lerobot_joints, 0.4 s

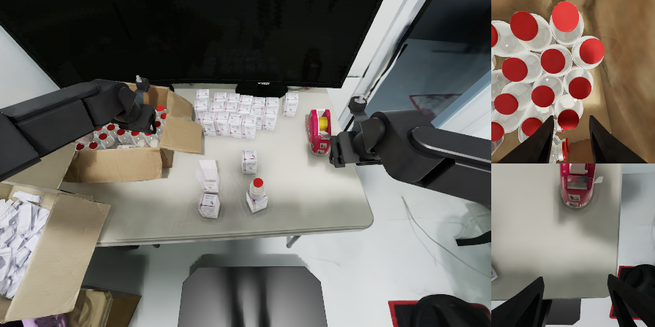R joints -44 46 76 -117 -60 -64 68, 485 -213 149, 26 1 -97, 7 -100 1, 65. L joints 52 -43 -74 71 72 15 -58, 627 312 83, 20 -4 -98, -20 -98 0, 36. Torso joints 40. Base. Camera 220 25 591, 49 0 -87, -1 -100 0
{"right_j1.pos": -44.3, "right_j2.pos": 45.9, "right_j3.pos": 75.5, "right_j4.pos": -117.0, "right_j5.pos": -60.3, "right_j6.pos": -63.9, "right_j7.pos": 67.7, "right_grip.pos": 65, "left_j1.pos": 51.7, "left_j2.pos": -42.7, "left_j3.pos": -73.6, "left_j4.pos": 70.8, "left_j5.pos": 72.4, "left_j6.pos": 15.3, "left_j7.pos": -58.5, "left_grip.pos": 36, "t1.pos": 40.0, "forward.pos": 0.0, "left.pos": 0.0, "turn_left.pos": 0.0}

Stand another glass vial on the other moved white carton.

{"right_j1.pos": -44.3, "right_j2.pos": 45.9, "right_j3.pos": 75.5, "right_j4.pos": -117.0, "right_j5.pos": -60.3, "right_j6.pos": -63.9, "right_j7.pos": 67.7, "right_grip.pos": 67, "left_j1.pos": 50.5, "left_j2.pos": -41.3, "left_j3.pos": -74.0, "left_j4.pos": 67.5, "left_j5.pos": 72.4, "left_j6.pos": 13.9, "left_j7.pos": -56.6, "left_grip.pos": 36, "t1.pos": 40.0, "forward.pos": 0.0, "left.pos": 0.0, "turn_left.pos": 0.0}
